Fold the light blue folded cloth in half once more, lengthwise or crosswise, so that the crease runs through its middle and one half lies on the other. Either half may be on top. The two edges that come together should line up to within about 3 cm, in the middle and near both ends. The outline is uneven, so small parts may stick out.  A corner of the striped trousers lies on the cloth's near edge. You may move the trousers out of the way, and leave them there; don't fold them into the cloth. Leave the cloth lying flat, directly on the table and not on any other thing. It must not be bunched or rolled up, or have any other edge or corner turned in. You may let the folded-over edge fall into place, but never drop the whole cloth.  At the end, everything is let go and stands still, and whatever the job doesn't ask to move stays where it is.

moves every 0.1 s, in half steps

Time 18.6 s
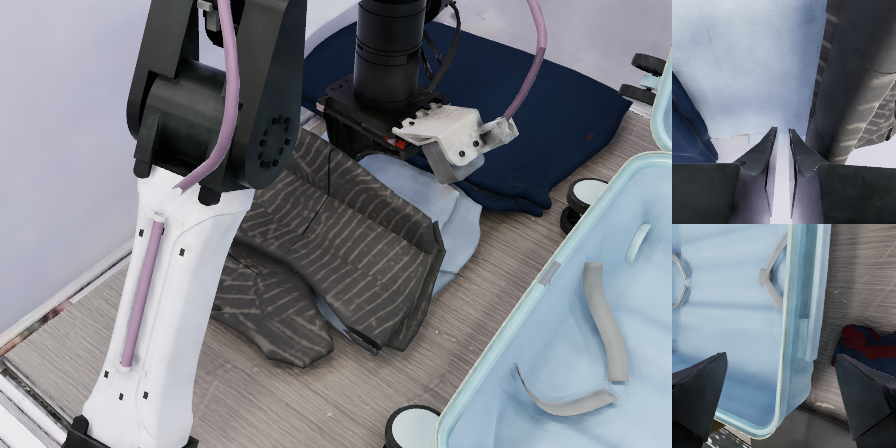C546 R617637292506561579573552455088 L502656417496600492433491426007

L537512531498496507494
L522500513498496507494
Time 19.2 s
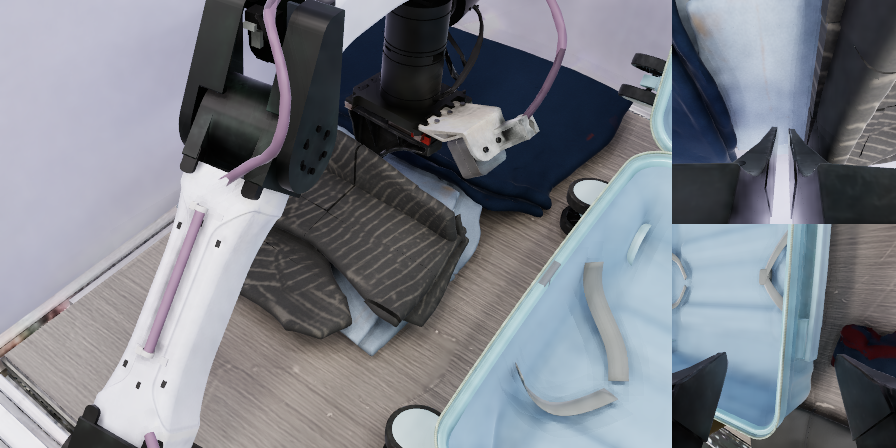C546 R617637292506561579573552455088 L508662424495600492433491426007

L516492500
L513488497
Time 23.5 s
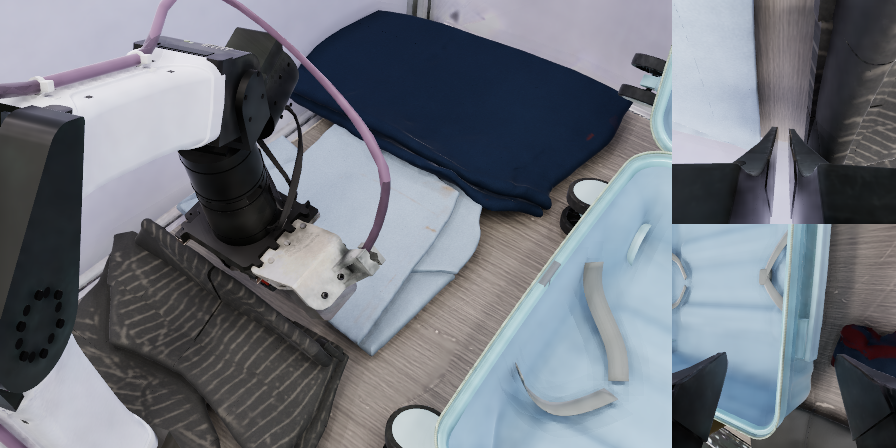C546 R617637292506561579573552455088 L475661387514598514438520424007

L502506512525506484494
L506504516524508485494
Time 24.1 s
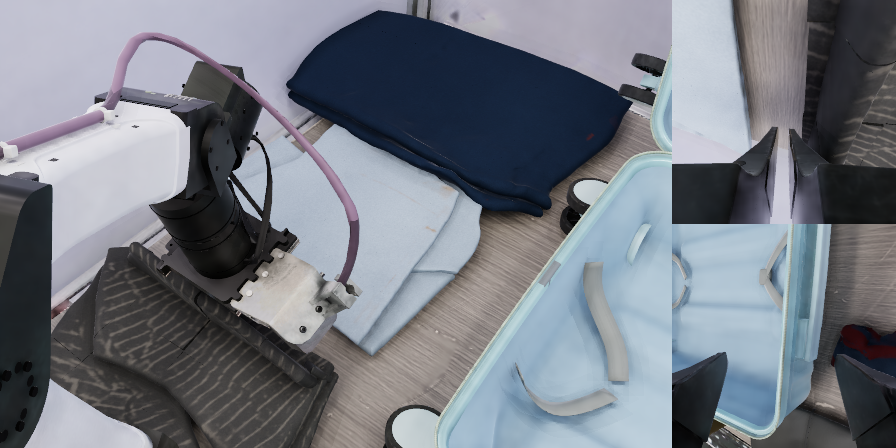C546 R617637292506561579573552455088 L473664384520596521439529426007

L502502514522506486494
L507498518519506489494
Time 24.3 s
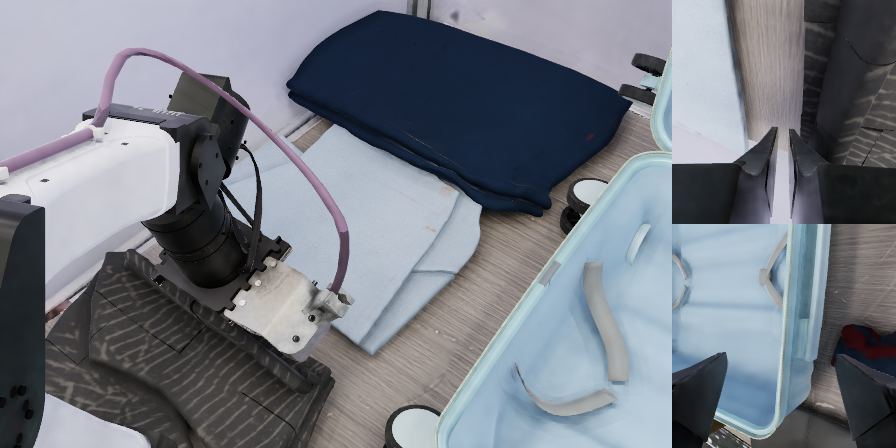C546 R617637292506561579573552455088 L472665384522595523440532426007

L510494521518506490494
L512494524516506491494
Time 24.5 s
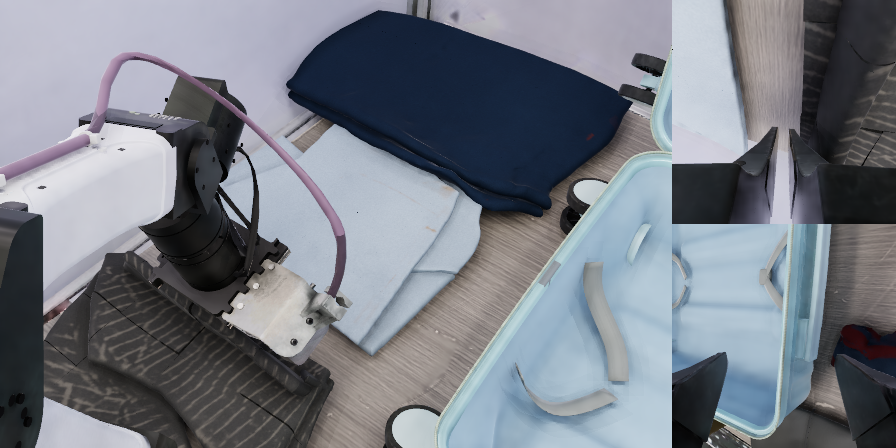C546 R617637292506561579573552455088 L472665383523595523440532427007

L511494525515506493494
L511492525515506493494
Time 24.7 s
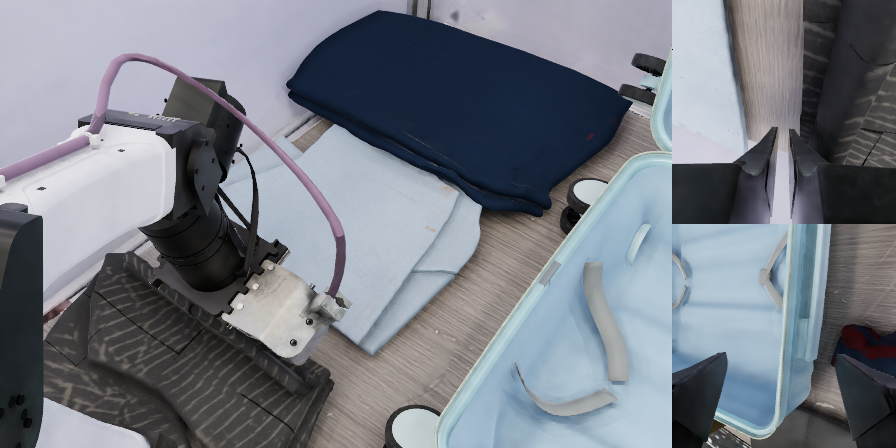C546 R617637292506561579573552455088 L472665383523595523440532427007

L511492525515506493494
L511492525516506494494
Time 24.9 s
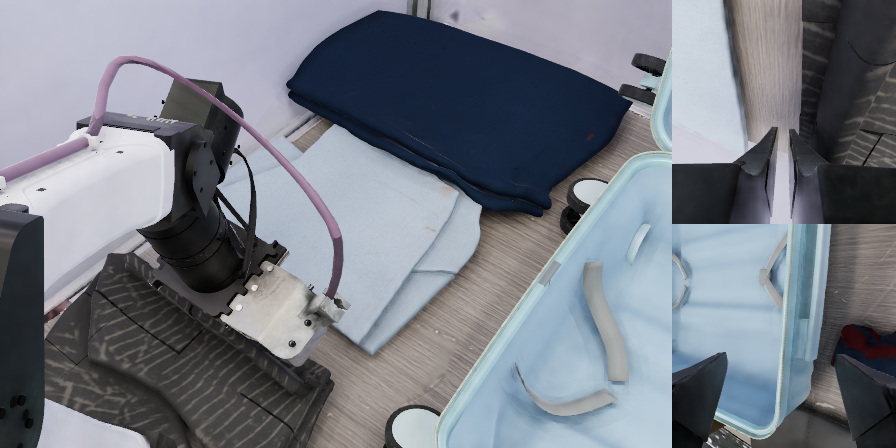C546 R617637292506561579573552455088 L472665383524594524440533427007

L510490523515504495494
L508490522513504497494
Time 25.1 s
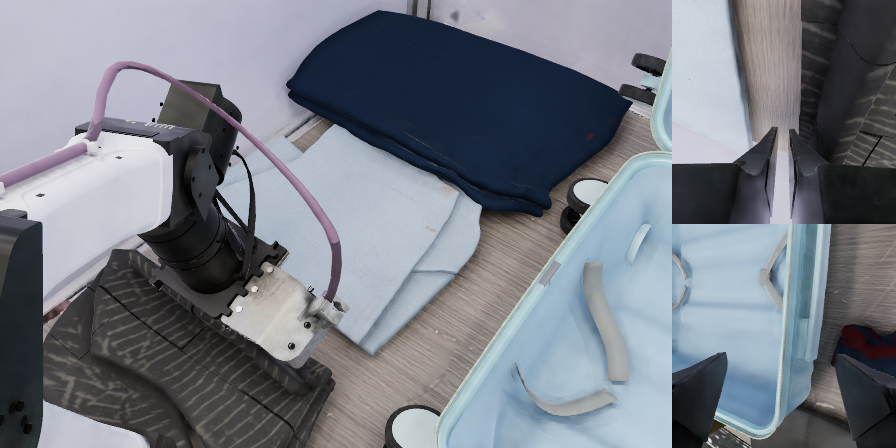C546 R617637292506561579573552455088 L473665384525593526439536429007

L506490519509502498494
L503494513
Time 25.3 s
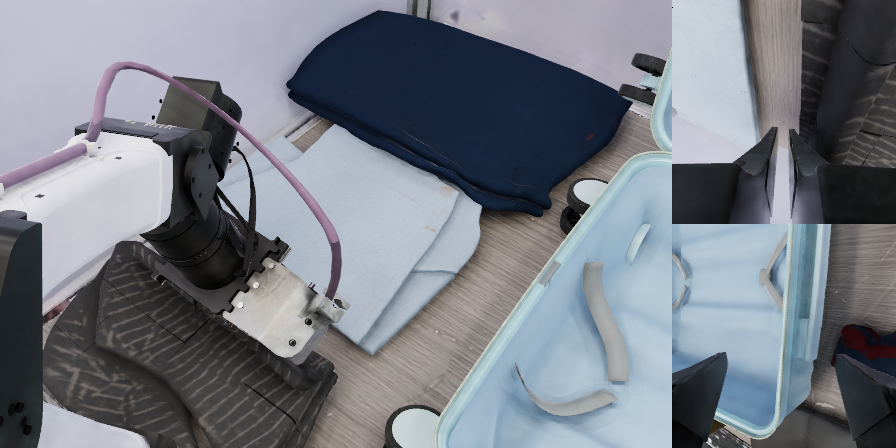C546 R617637292506561579573552455088 L474664386527592528439538431007

L501498504
hold
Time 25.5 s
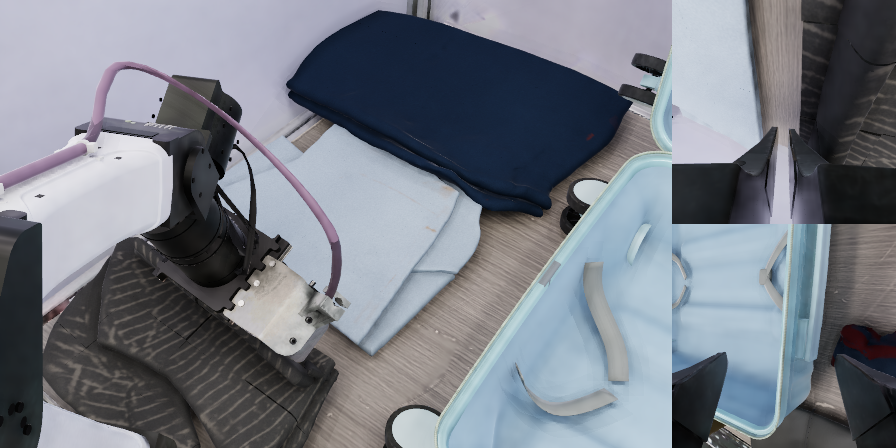C546 R617637292506561579573552455088 L474664387527592529439539431007

hold
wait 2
L499500498500498500514
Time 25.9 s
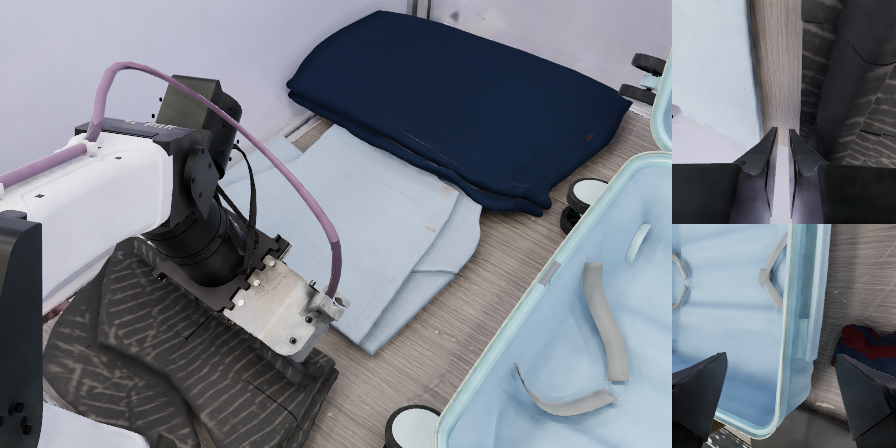C546 R617637292506561579573552455088 L474664387527592529439539431007

L499500498500498500514
L499500498500498500513
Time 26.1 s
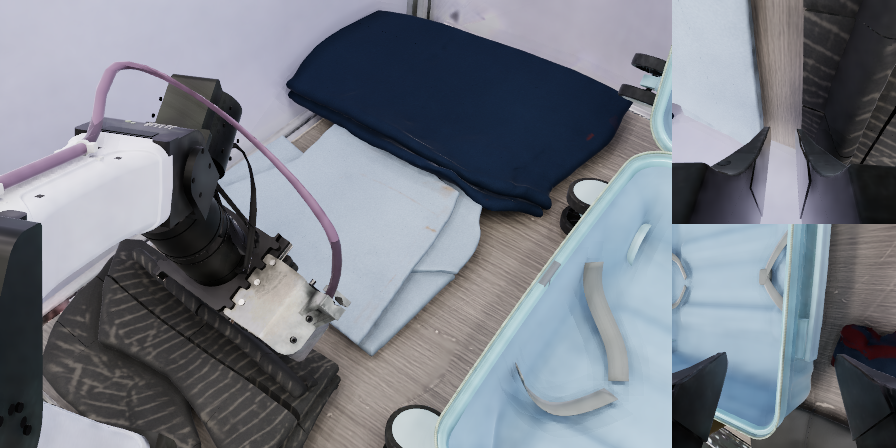C546 R617637292506561579573552455088 L474664387527592530439540431020

L497502497
L498502494
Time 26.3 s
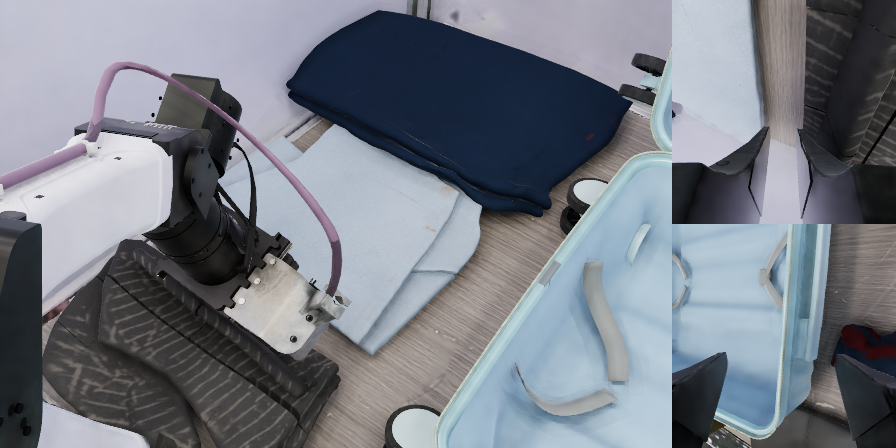C546 R617637292506561579573552455088 L474664387527592530439540432020

L498502494
L498504494
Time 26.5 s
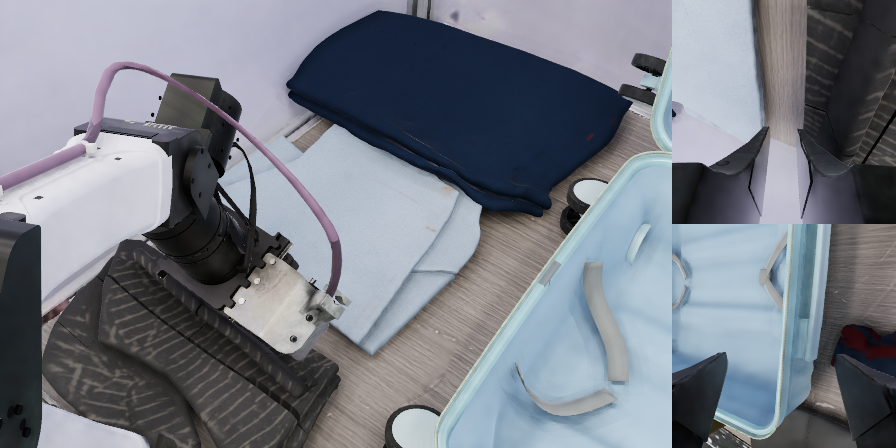C546 R617637292506561579573552455088 L474663387527591530439541432020

L491478487494500502500
L486452480491500505500
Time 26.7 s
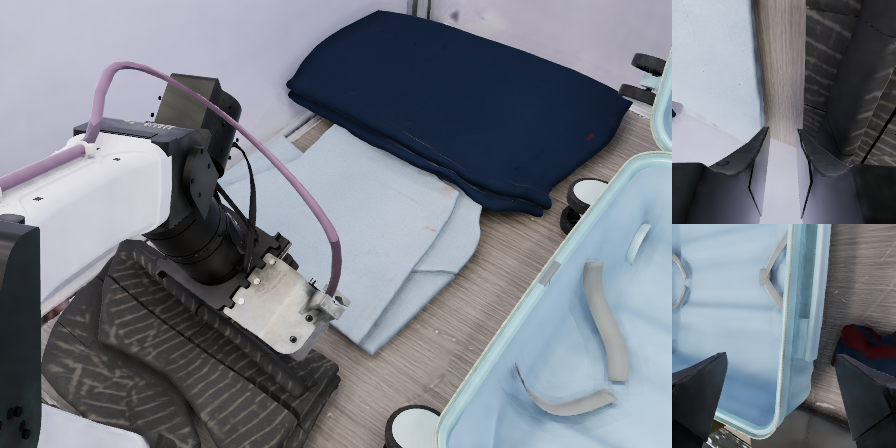C546 R617637292506561579573552455088 L474663386527592529439540431020

L491430484487500509500
L499414496486500512500
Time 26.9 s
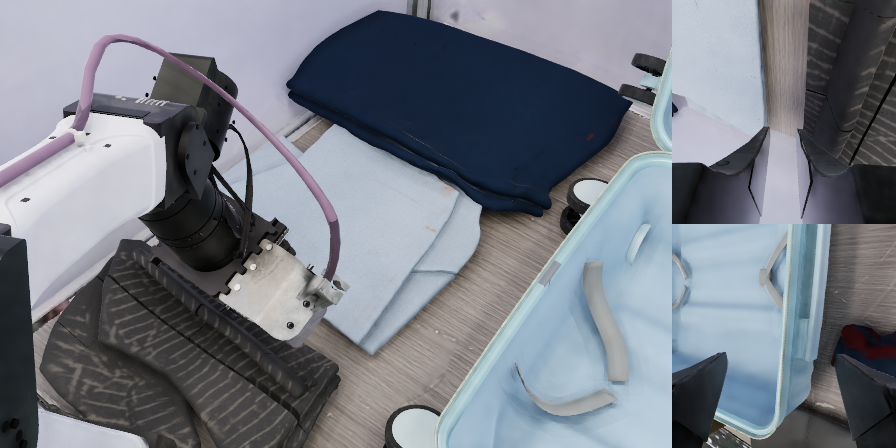C546 R617637292506561579573552455088 L474657387526592529439539431020

L520442514480500517507
L538480526473500523507
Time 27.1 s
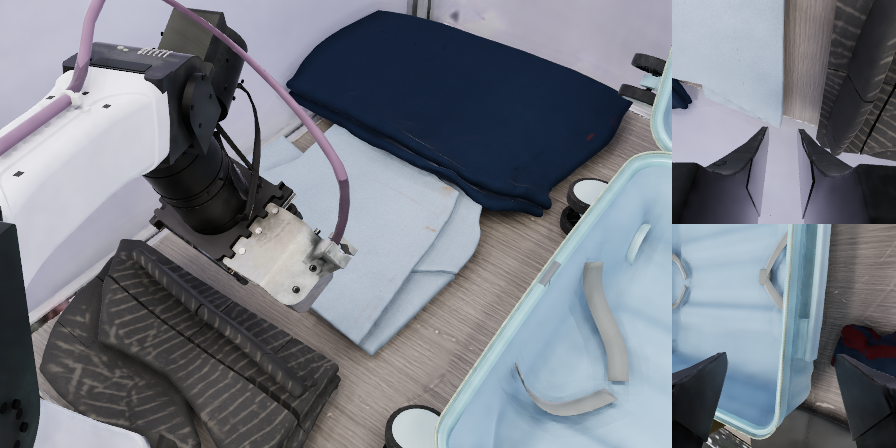C546 R617637292506561579573552455088 L476651389524593526437536431024

L548506538468500524505
L538526538474496525510
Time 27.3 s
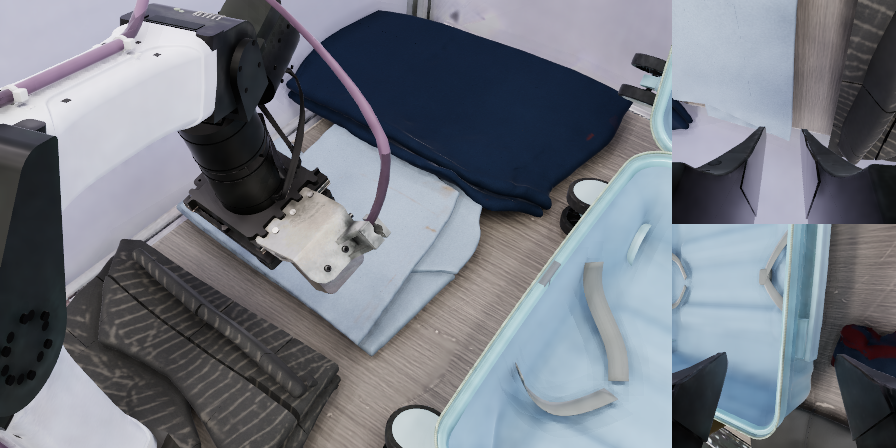C546 R617637292506561579573552455088 L482652393520596518433527430028

L526530536481494521510
L518536527484494519507
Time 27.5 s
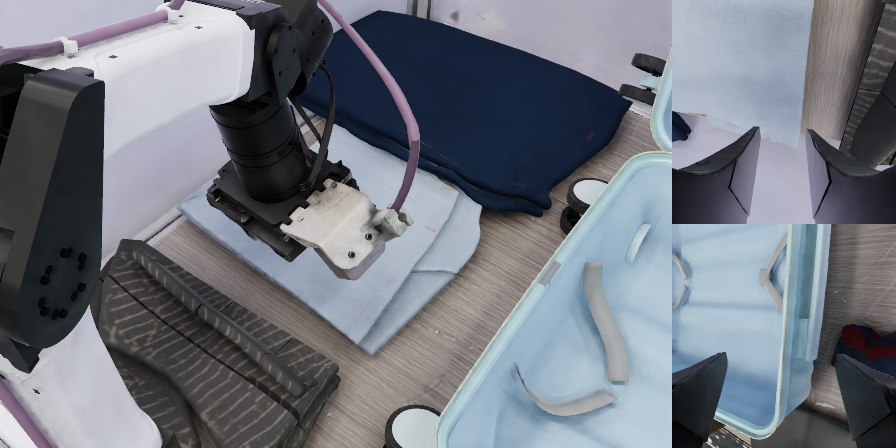C546 R617637292506561579573552455088 L484656395516598513433520429036

L507522518490496513500
L503520513495496510510
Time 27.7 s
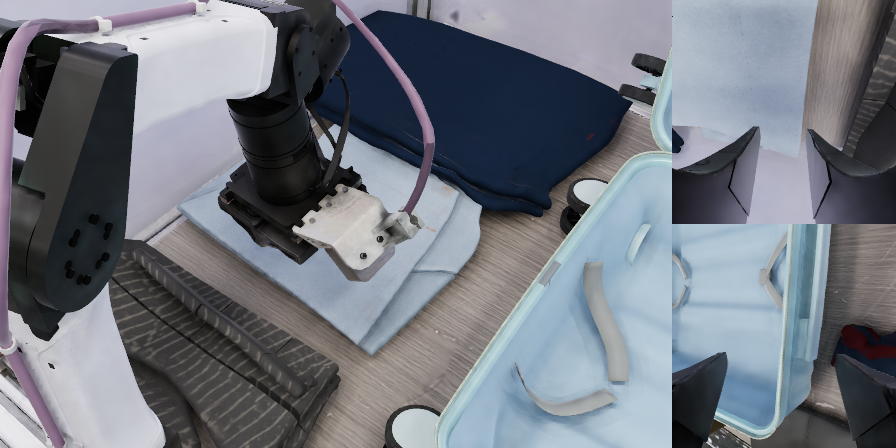C546 R617637292506561579573552455088 L485658396513599510433516428038

L499518508499498508510
L501522507500498506507
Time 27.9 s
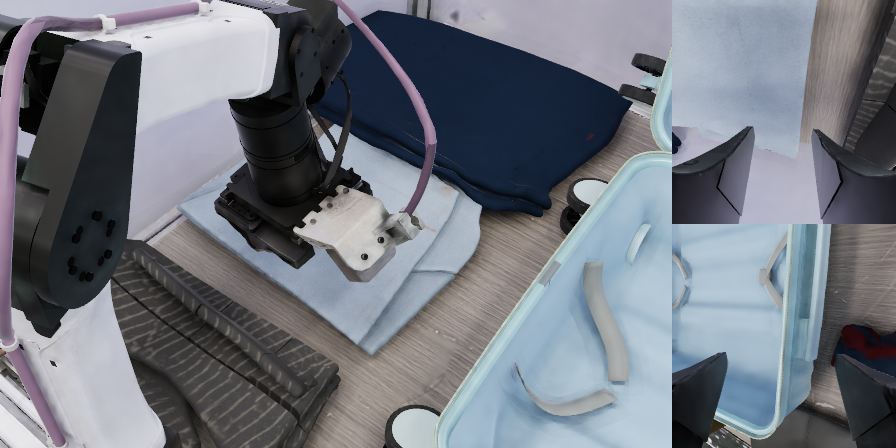C546 R617637292506561579573552455088 L485659396512599510433515427046

L500528503498500507500
L498530501498500507500
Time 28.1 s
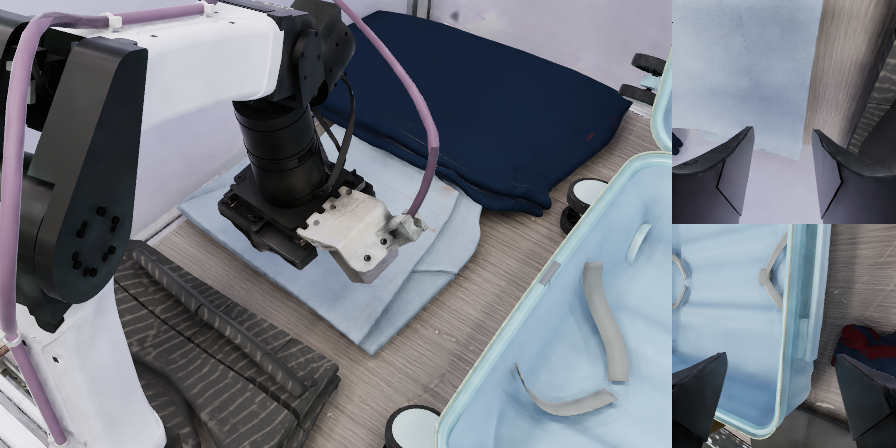C546 R617637292506561579573552455088 L485660397512599510433516427046

L496532498495500507500
L496532498495500507500
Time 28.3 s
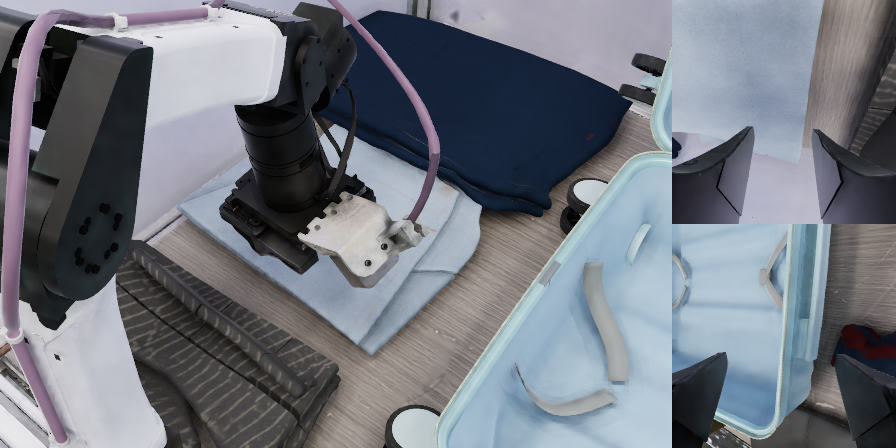C546 R617637292506561579573552455088 L486662397512599510433515427046

L496532498495500507500
L495530497497500505500
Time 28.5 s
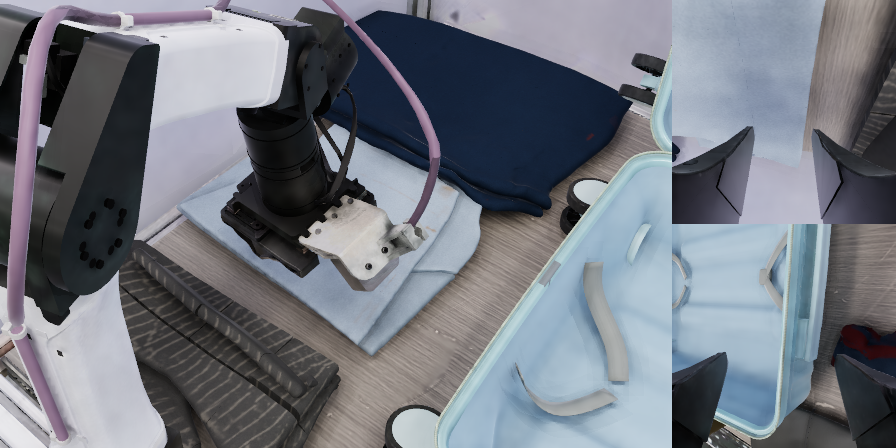C546 R617637292506561579573552455088 L486663397511599510433515427046

L495524497497500505500
L495518497497500505500
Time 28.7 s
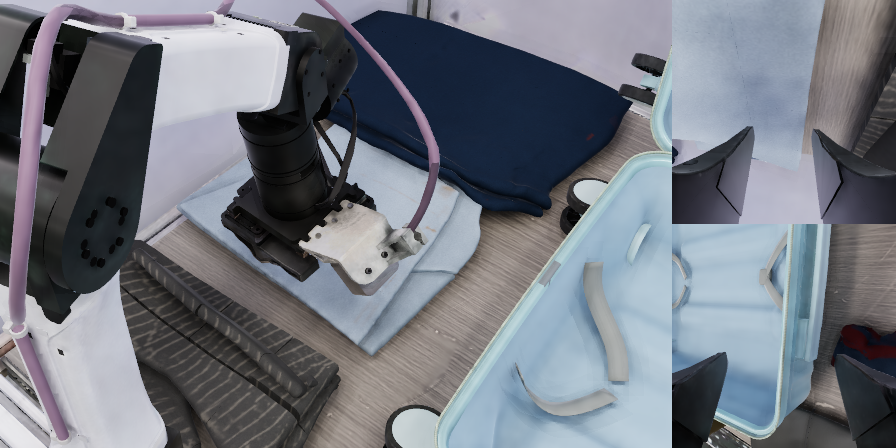C546 R617637292506561579573552455088 L486664397511599510433515427046

L495514497497500505500
L495514494497500505500
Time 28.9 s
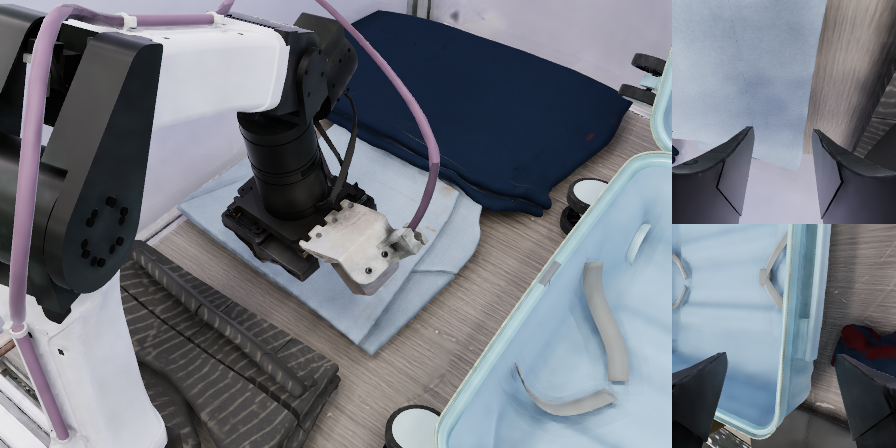C546 R617637292506561579573552455088 L486664397512599510433515427046

L495514494497500505500
L495514494497500505500
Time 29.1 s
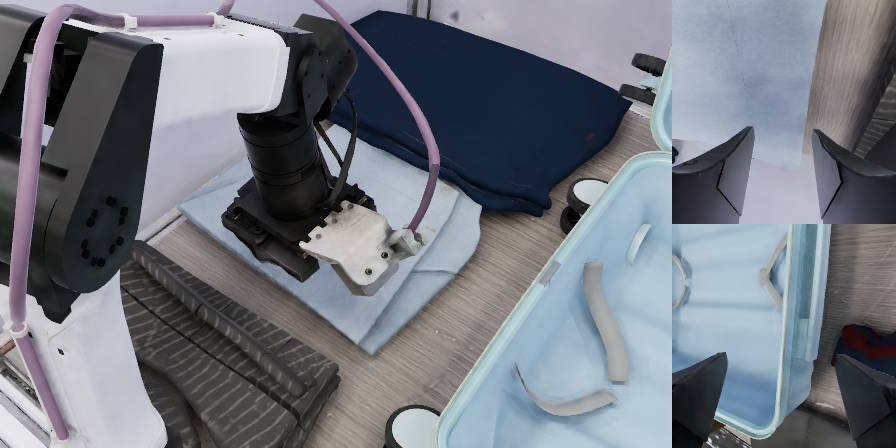C546 R617637292506561579573552455088 L485664397511599510433515427046

L495512494497500505500
L497508497
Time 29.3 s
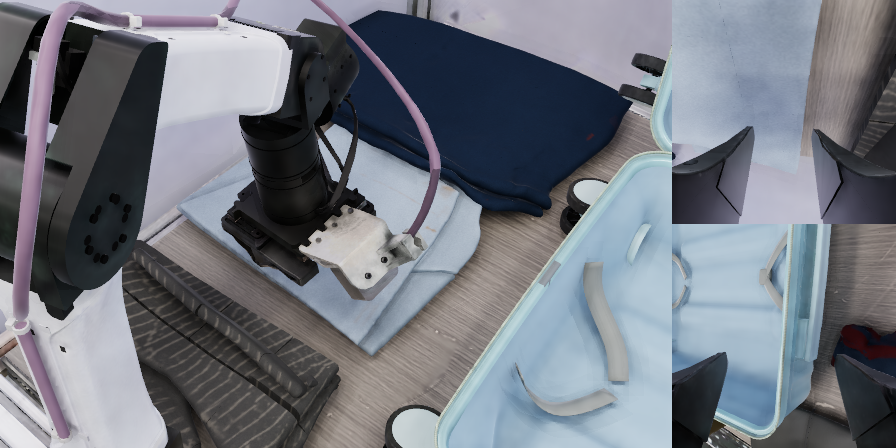C546 R617637292506561579573552455088 L485665397510599509432513427046

L497504497
hold
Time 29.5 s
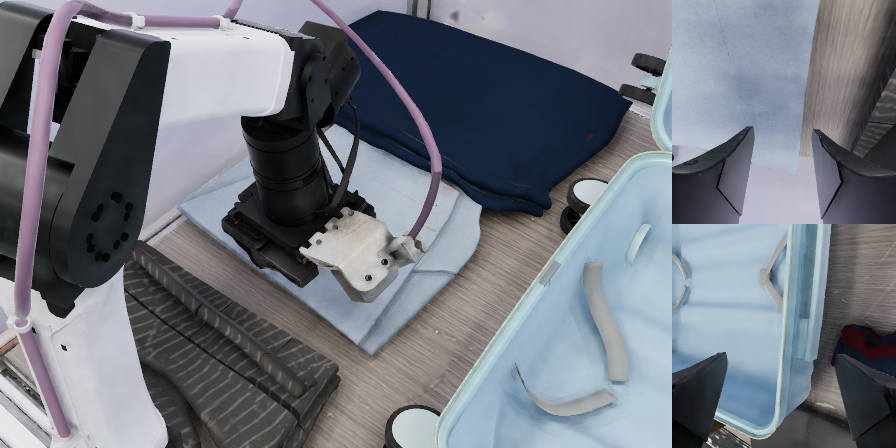C546 R617637292506561579573552455088 L485666397509599508432512427046

hold
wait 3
L493518498
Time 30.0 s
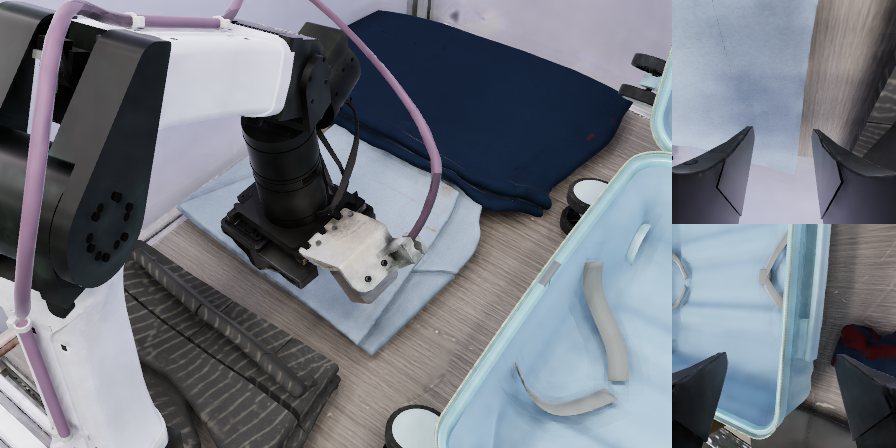C546 R617637292506561579573552455088 L485666396509599508433512427046

L488538495
L488550495
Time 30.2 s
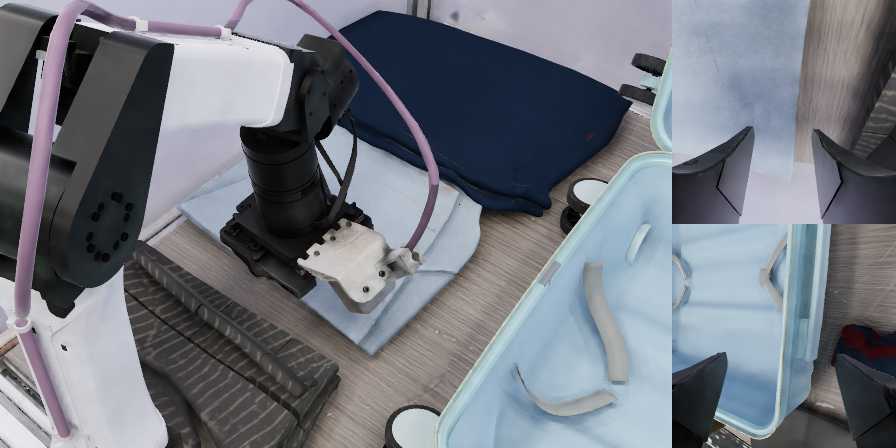C546 R617637292506561579573552455088 L484669395508599507432511427046

L493548504
L499540514
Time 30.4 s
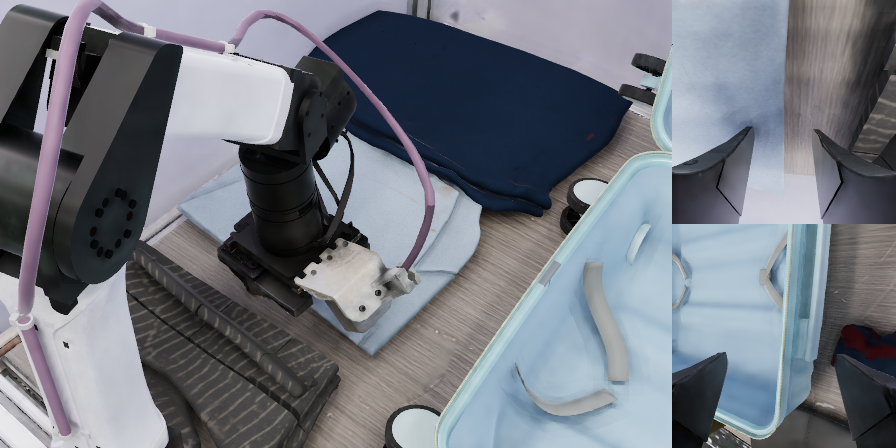C546 R617637292506561579573552455088 L483673393508600506432510427046

L500538518
L500526516506500498460
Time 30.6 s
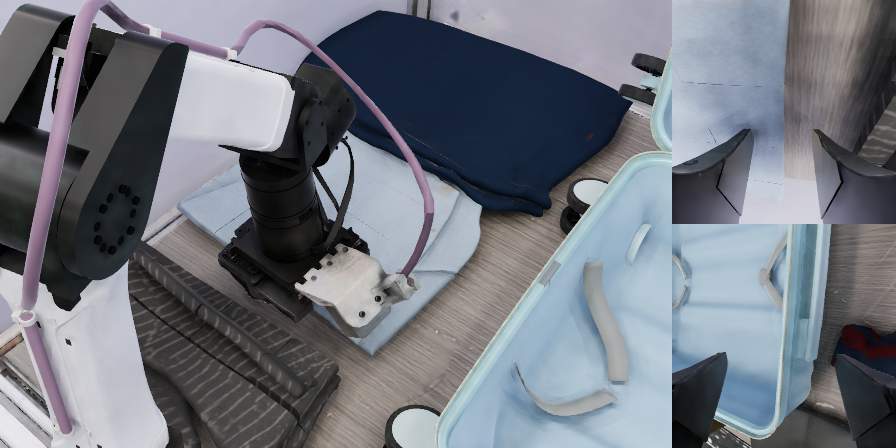C546 R617637292506561579573552455088 L484675394508599508433512427040

L500522516503500497460
L497518508500500500467
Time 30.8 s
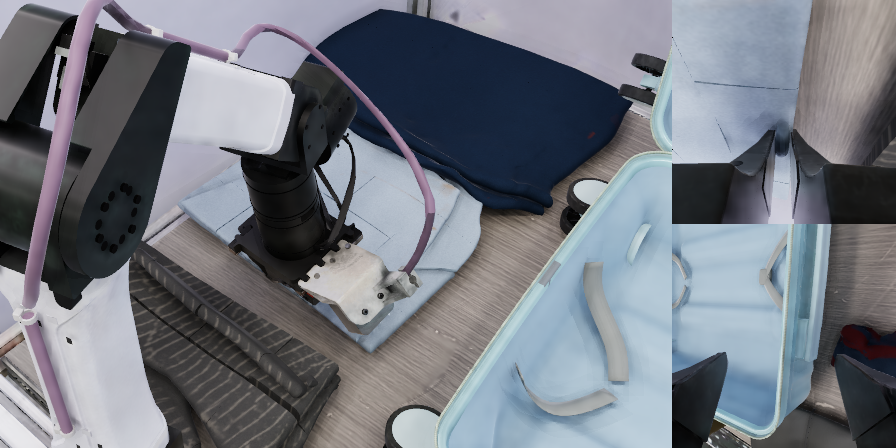C546 R617637292506561579573552455088 L484675396509599511433515427009

L492520494493500501492
L492518494493500501492
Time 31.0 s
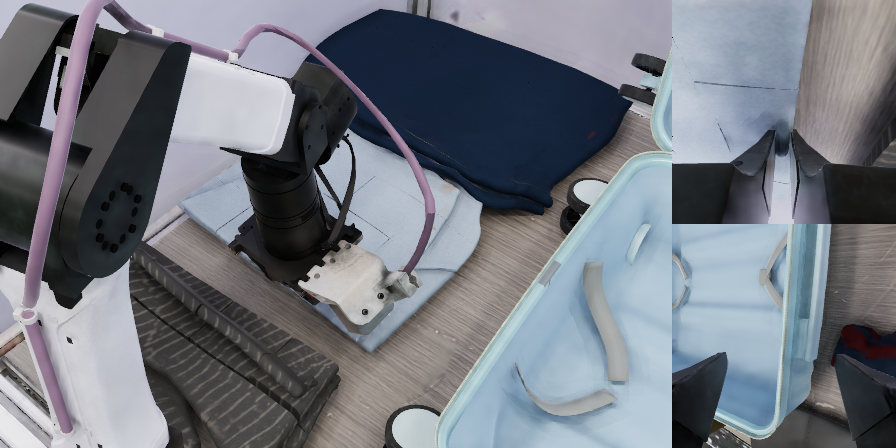C546 R617637292506561579573552455088 L484675396509599511433514427009

L492518494493500501492
L481486477494500502492
L466454460
